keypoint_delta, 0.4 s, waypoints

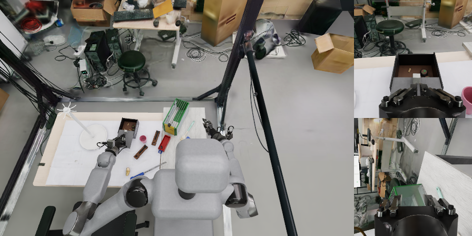R 174 1207 611, -35 45 82, 18 89 -41, 45. L -396 1271 541, 11 58 80, 99 -1 -13, 5. Camera 1365, -1 88 47, 100 1 0

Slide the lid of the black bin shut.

R500500500500495501501503498 L504512534495501500504500499
